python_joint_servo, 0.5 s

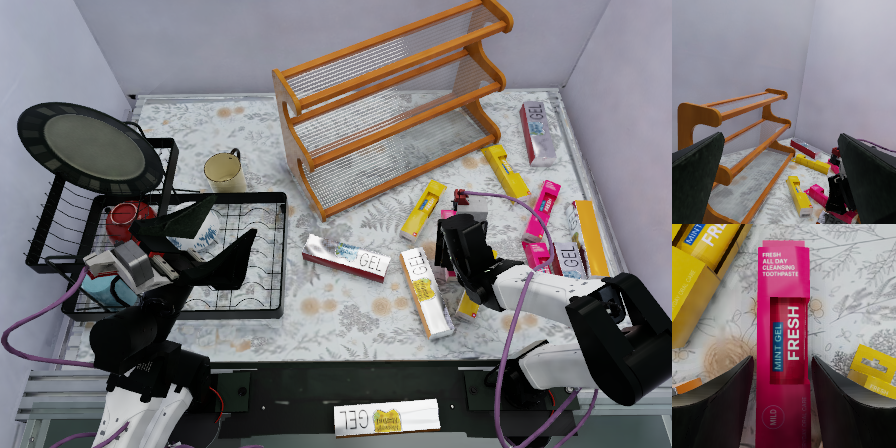R joints 29 76 22 12 25 20, 294 -213 23, 80 -5 -60, -5 -100 1, 47. L joints -17 9 18 28 18 -23, 168 187 362, 64 -51 58, -69 -71 13, 91. Camera -183 23 941, 50 1 -86, -1 -100 -2
right.servo_j([0.501, 1.318, 0.386, 0.211, 0.434, 0.351])
right.gripper.move(0.047)
left.servo_j([-0.303, 0.149, 0.315, 0.485, 0.318, -0.394])
left.gripper.move(0.091)

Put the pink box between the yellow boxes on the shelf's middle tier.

right.servo_j([0.504, 1.316, 0.387, 0.205, 0.436, 0.352])
right.gripper.move(0.046)
